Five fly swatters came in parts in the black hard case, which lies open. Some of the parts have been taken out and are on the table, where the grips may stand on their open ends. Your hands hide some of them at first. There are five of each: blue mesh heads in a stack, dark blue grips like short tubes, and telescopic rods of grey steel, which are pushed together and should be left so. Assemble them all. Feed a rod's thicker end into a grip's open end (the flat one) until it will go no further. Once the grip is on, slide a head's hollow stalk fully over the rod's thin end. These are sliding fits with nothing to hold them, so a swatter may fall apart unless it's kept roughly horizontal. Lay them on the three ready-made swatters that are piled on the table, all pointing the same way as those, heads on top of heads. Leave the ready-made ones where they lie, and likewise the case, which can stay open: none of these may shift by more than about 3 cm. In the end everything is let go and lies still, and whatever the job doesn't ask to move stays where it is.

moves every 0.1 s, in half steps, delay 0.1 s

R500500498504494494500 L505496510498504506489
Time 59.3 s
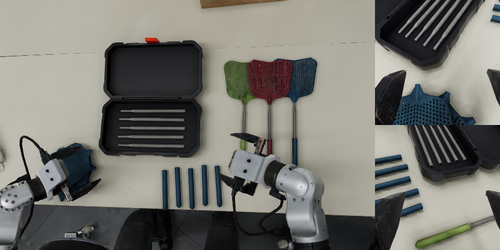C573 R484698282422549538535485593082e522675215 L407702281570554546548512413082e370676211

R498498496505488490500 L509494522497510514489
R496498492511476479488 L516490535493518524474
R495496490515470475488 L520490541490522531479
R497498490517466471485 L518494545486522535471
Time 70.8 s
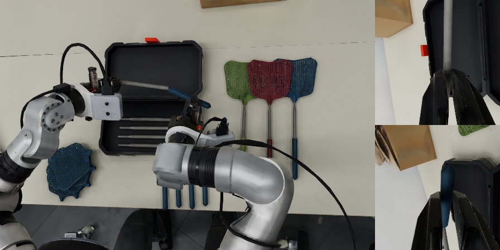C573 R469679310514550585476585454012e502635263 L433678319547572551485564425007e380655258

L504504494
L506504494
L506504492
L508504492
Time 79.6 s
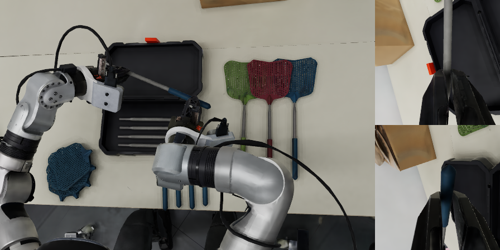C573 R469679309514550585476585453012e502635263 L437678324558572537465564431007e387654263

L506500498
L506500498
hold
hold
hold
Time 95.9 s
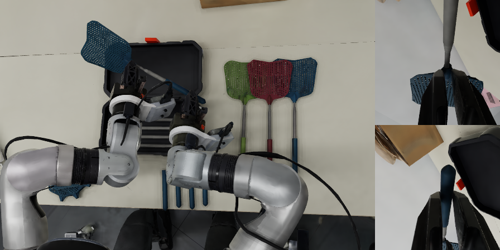C573 R467681314503539592449580468012e508644261 L441672327495538592449578465008e411635269

L508498500
L506498500
L504496500
L502496500
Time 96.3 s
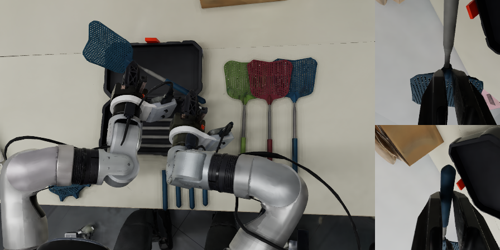C573 R467681314503539592449580468012e508644261 L442672327496539592449579465008e411635269

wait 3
L504500498
L506502496
L510504495
L510504495
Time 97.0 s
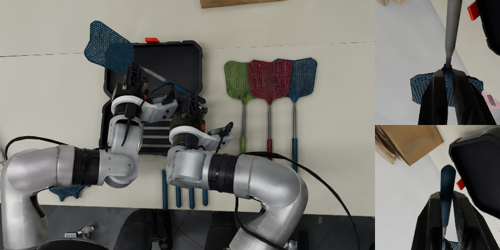C573 R467681314503539592449580468012e508644261 L443672326497538592449579465008e411635269

L506506496
L504506496
L504508498
L504508498
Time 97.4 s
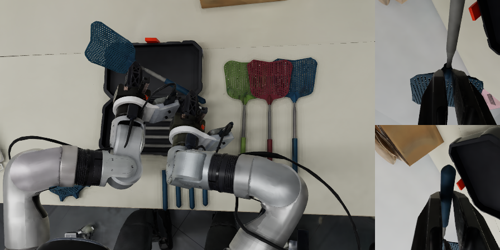C573 R467681314503539592449580468012e508644261 L443671326496538593449579466008e412635269

L504508498498500500514
L504508498498500500512
L502506498498500500510
L496502500
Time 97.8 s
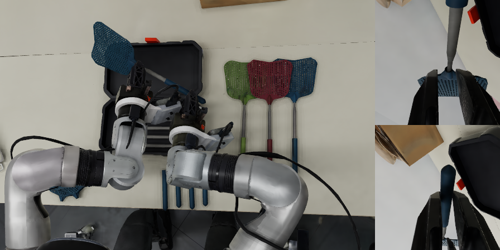C573 R467681314503539592449580468012e508644261 L444672325497538592449579466018e413635269

L496502500
L496500500
L496494492
L493488482
L484476469
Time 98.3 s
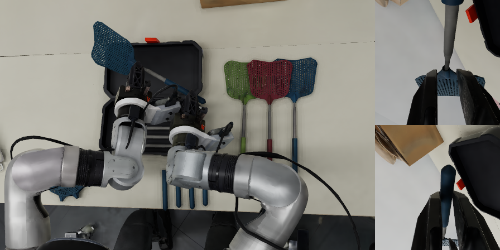C573 R467681314503539592449580468012e508644261 L444672325496539592449579464019e412635269

L478464459
R508498494498506504490 L480478467494500496500
R515498485494512508490 L489504475484500493500
R529498474487522517490 L489526479471498487500
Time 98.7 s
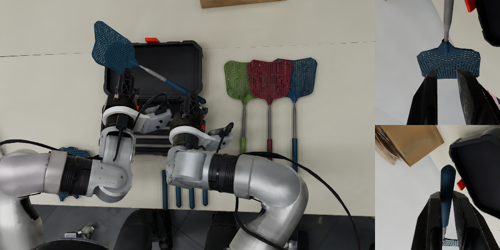C573 R467680313504539592448579468012e508644260 L440668320495540591451579463019e409630267

R538502466481528521490 L491528476465498484500
R542506460479532523490 L491532474459496482500
R540508456479532525490 L495534474459496482500
R538512456479532527490 L493534474459496480500
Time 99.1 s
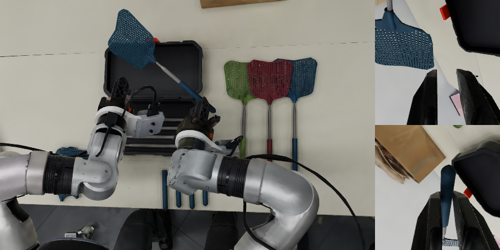C573 R474680309514548587434570472012e512643258 L437673316497559581459573445019e404627266

R538514458479532527490 L491532476459496480500e469482484
R534522458482530529490 L491530476459496480500e469484484
R534526458482528531490 L493532474457496480500
R532530460484528533490e532494460 L489536473457496480500
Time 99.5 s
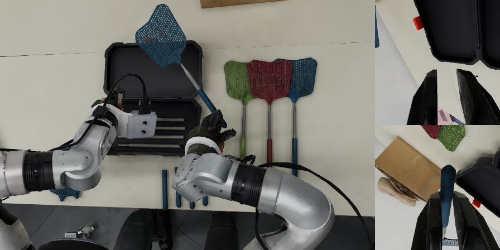C573 R482682302521559578419556480012e517642253 L434678312502577564470561427019e398625263

R528530462486528535490e530492458 L491534472457496480500
R526536461484526535490 L491538472457496480496
R526540459484526535490 L493538472457494480500
R526538459484526535490 L492540470459494480500
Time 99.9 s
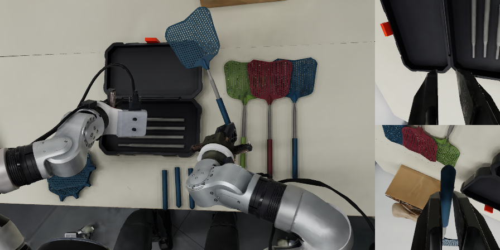C573 R488686297521568570408537491012e522641245 L431684307509590542480543412017e393626262

R522534461486526537490 L494540468459494480500
R524532463486528537490 L494540466459496480500
R524534463486528537490 L496540466459496480500
R522544465482526535490 L496540466459494480500
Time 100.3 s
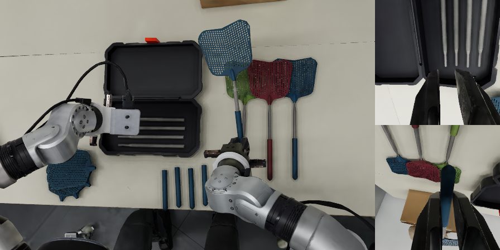C573 R494691291517577561402518505012e526640237 L429691302518596519487522403016e390630262

R520554467478524531490 L498540468459494478500
R513564475473516523490 L499534472463494480500
R511564483475510513490 L499526478471496483500
R505560488476506507490 L501518482479498487500
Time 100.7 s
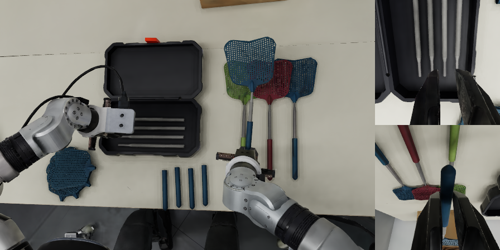C573 R497699287510585551401503515012e527640233 L427698297527596498493500400016e388635262

R505554486478504505490 L503514484483498489500
R505536486484504503490 L505506490490500493500
R505532486484502503490 L508510494492500494500
R503530486486500503490 L510514493494500496500
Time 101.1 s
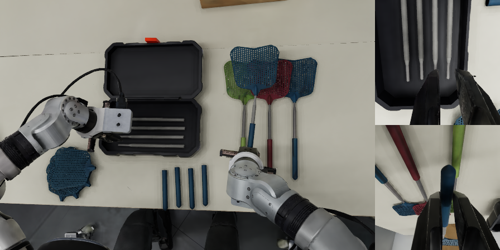C573 R498706287509589544402502517012e527643236 L427701295532594490494492401016e387638263

R501532486486500503490 L512516491496500496500
R503528488486502503490 L510514493
R501528486486500503490 L512514493496500496500
R501530486486500503490 L514514491496500496500
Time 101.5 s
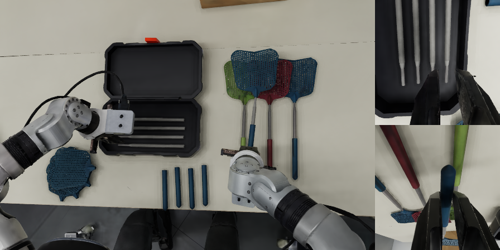C573 R498709287508591540401501517012e526644237 L427704294532594488494490401016e387639263

R501526488488502501490 L512512493e500518502
R499520486490502501490 L508506496e498514500
R501514486492502500490 L508500500
R501510486494500500490 L508494502
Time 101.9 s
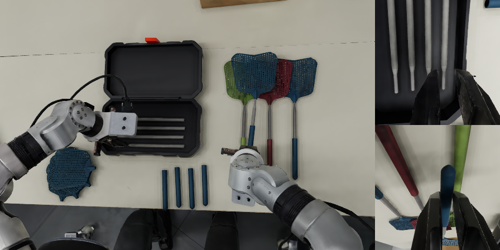C573 R498711287508592537401502517012e526645239 L428706293533593487495488401016e387642264

R501510486494500502490 L506496500
R501510486494500502490 L506496500
R501508490 L506496500
R502504494 L506498500
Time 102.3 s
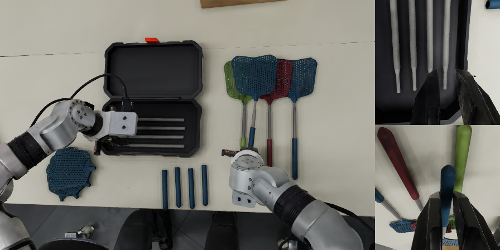C573 R498712286507593536401501517012e526645239 L428706294533593487495488401016e387642264

R502502496 L504498500
hold
hold
hold
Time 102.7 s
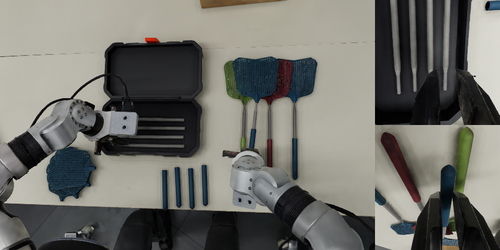C573 R498713286507593535402501517012e526645239 L429706294534593487494488401016e388642264

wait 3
R500504502496500500490 L506516496498500498500
R500508502492502500490 L512532491
R500512506488502501490 L514542491
R500510508488502501490 L512540493
R500510508488500501490 L510532497
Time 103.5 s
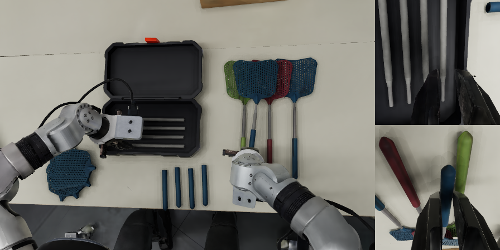C573 R498714286507595530402502518012e525646240 L431711292534593486493487401016e389645265

R502508506490500501490 L508528498
R500504506494500500490 L506524498
R500500504 L504524498
R496498504500500502514 L500514498
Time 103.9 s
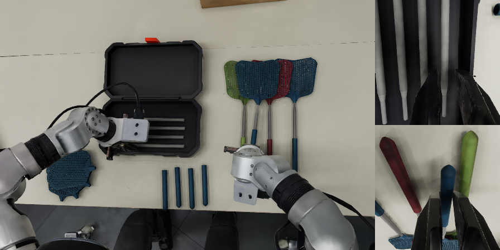C573 R499716286507597524402503518012e524647242 L433715292535593486493487401016e390647265

R496498504500500502511 L498506498
R498498506500500500509 L496504498498498500484
R498498504 L496504498498498500484
L498504498498500500494
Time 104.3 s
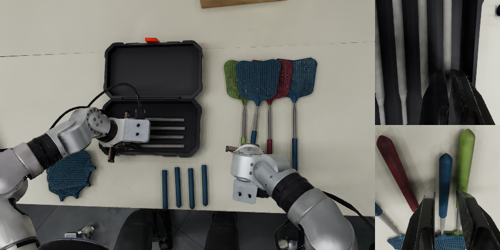C573 R498716286507597524402502518022e524647243 L433716292535593486494488401006e390648266

L498504498500500500494
L498504498500500500494
R500490496 L498504496
R500480494 L496502498
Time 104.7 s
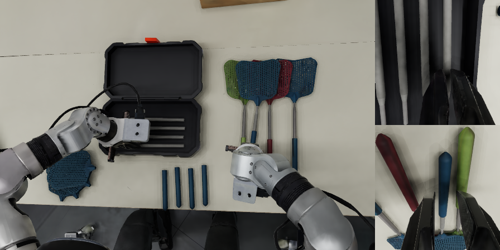C573 R498716286507597524402502518022e524647243 L433716292535593486494488401006e390648266

R497460490502500500505 L498502498
R497446488502500502505 L496502498
R481452483500496502500 L494480500
R465468478500492502500 L490458503
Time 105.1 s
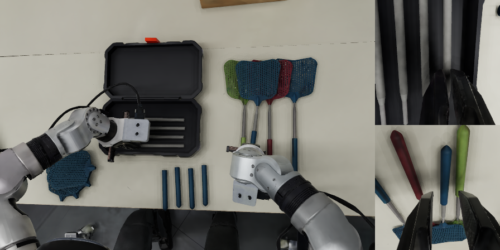C573 R499709285507597525402503518026e525644241 L433716292535593486494488401006e390647265

R446476473500488502500 L487432511502500500494
R440476471500490502500 L489420517506502498494
R442476471500490500500 L489424517508502498494
R438486463500490500500 L487430523518504495494
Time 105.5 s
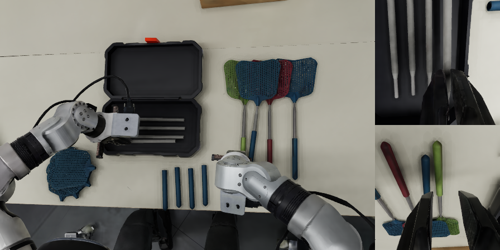C573 R490704280505597525401502512026e525643241 L429706294534593488495489401006e387642263

R436494457502488500500 L480436529526506495494
R442498459502490502500 L482446531528508495494
R446506457502490502500 L484446533532510494494
R450512457502492500500 L484446533534510494494
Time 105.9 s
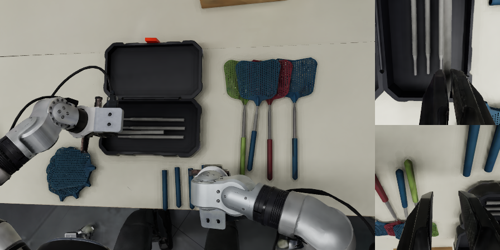C573 R479703274503597525400502505026e523645245 L424697297536593498493500400006e382637259

R454516458500492500500 L484450533532508494494e473496475
R472518471 L490454531530510496494e479500479
R487520483500498498500 L491454528528510497494
R493520488 L491456526526508497494
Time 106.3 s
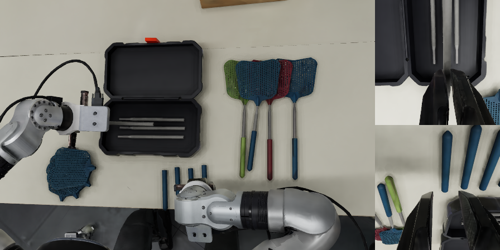C573 R472706268502597525400502500026e519651250 L420690301538592511490516402006e378636255

R494518492 L495464520520506497494
R496514494500498500500 L499468518518506495494
R498510496 L499472516516504497494
R500506496 L501472516516504497494
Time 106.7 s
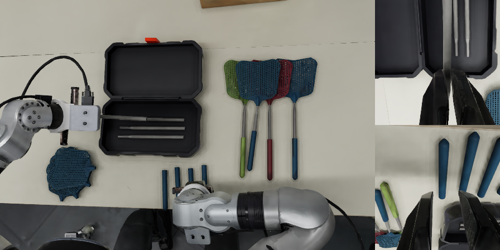C573 R471708267502597526400502499026e518653251 L418687304539590519488525404006e376636253

R500504494 L501474516514504497494
R500504494e498488504 L499472516514504497494
R500504494e498486506 L499472518514504497494
R500502496 L499476516512502497494
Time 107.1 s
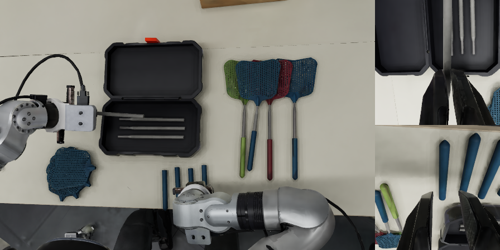C573 R471708267502597526400502499026e518653251 L417685305540589523487530406006e375635251

R502502496 L503480512510502497494
L505484510508502498494
L504486508506502498494
L506486506
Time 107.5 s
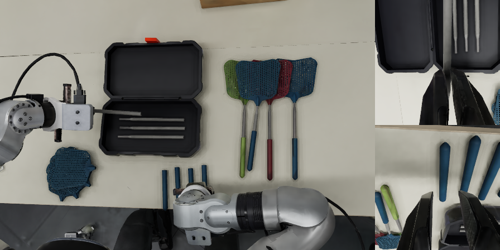C573 R471709266502597525400502499026e518652251 L416684306541588525487533406007e375635251

L506486506
L504490506
L502492504
L500496504
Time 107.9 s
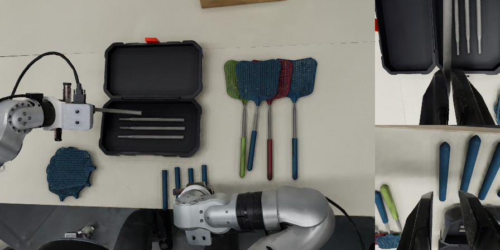C573 R471709266502597526400502499026e518652251 L417682307542587526487534407007e375635251

hold
hold
hold
hold
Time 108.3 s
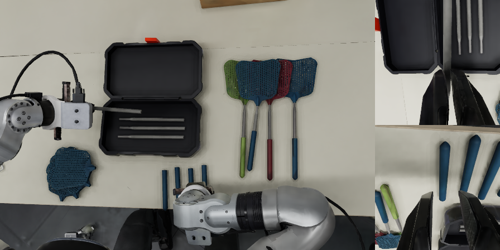C573 R471709266502597526400502499026e518652251 L417682307542587527487535407006e375635251

R500516500
R500534498
R500544500
R498544502504500502500
R498536502
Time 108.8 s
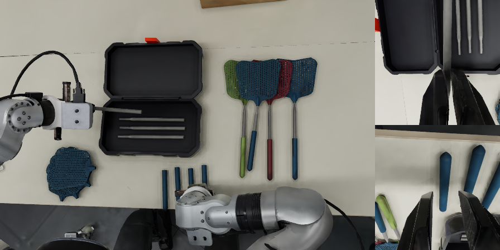C573 R471714266502597525400502499026e518655251 L417682307542587527486535407006e375635251

R500530502
R500524502
R500522502
R498514500
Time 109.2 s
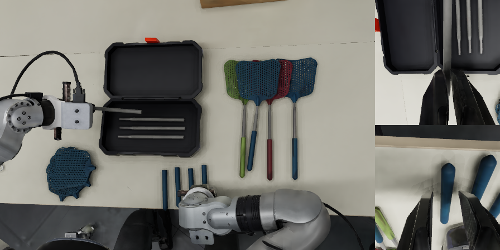C573 R471719266501596526400501499026e517657251 L417682307542587527486535407006e375635251

R498506500
hold
hold
R498502498500500500474
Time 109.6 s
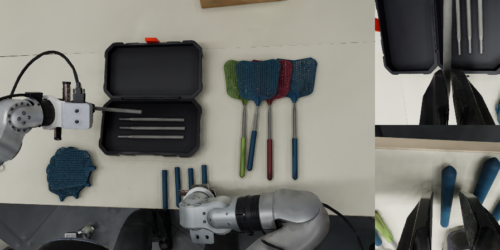C573 R471720266501596527400502499026e517658251 L417682307542587527486535407006e375635251

R498502498500500500474
R500502498500500500487
R500502498498500500490
R500502498498500500490
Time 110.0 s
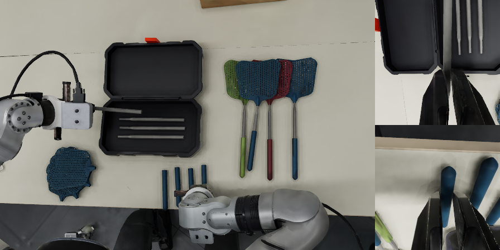C573 R470720266501596527400501499012e517658251 L417682307542587527486535407006e375635251

R502502498498500498490
R502476500 L502498504
R500450502 L502496508504500500494
R499424512504494498490 L503496512506500500494
R499418518506490494490 L501496514508500500494
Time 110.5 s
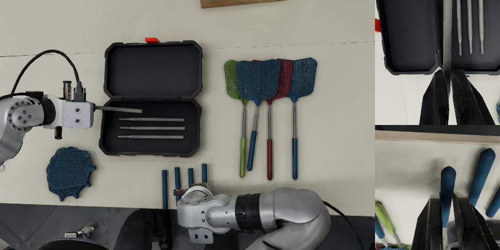C573 R471715267502596527400503499012e517655251 L417682308542587527486536408006e375635251

R501422518506488492490 L501496514508502500494
R501432528509480485490 L503496518508502500494
R506440542513474477490 L505494522510502497494
R507442554517470473490e477440519 L503494528512502497494
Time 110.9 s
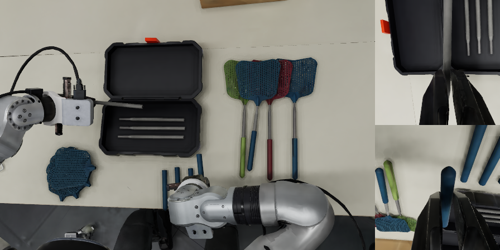C573 R471702272506595532401510490012e516646253 L418680310543585531485540410006e375635252

R509444556517468471490e475438517 L504492530516502497494
R511448554516470469490 L504492532516502499494
R511454550514470469490 L506492532516502499494
R507456552517470471490 L506492534516502497494
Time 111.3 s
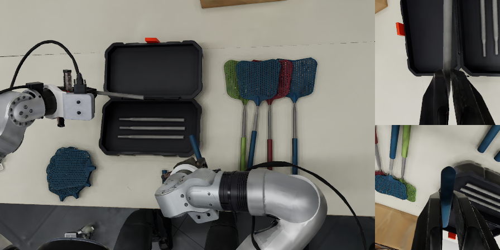C573 R472692281515588544408529473012e512637256 L419679315544581538484548414006e377636254

R507456554518468471490 L504492534516502497494
R503464554518468471490e470456508 L504490534518502497494
R503466556520468471490e468458506 L504490534518502497494
R503476552520470469490 L511492527516502497494
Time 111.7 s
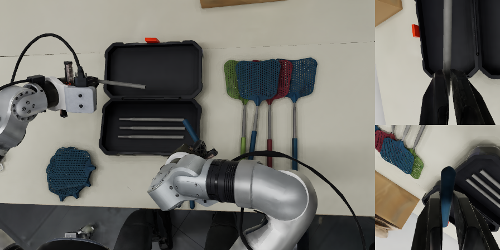C573 R472685289519580556421547460012e508631258 L420677321546577545483557419006e378637256

R503482550520470469490 L519494523514500497494
R497478552522468471490 L524500509508500500494
R497474554525468473490 L526504497
R497474554524468471490 L525506489
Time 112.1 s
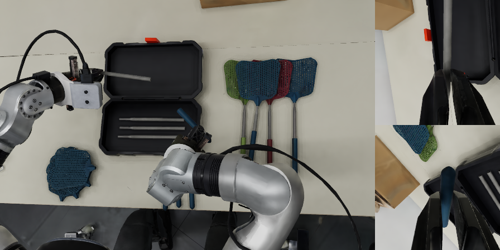C573 R471684296521571567440564452012e503628260 L424676324547573549483562424006e379638257

R495472554524470471490e480486505 L523504489
R496476540517480481490 L514502493
R498478536517482483490 L510502495
R500480532515484485490 L510502495
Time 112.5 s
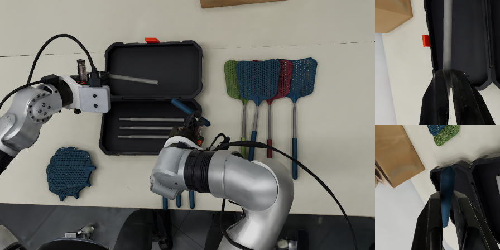C573 R470682302518561577458576450012e500627261 L427677323547573550483563424006e380638257

R498478534517482483490 L510502495
R497480528513488489490 L506502496
R497480526512488491490 L508502496
R497480524512488491490 L510502495
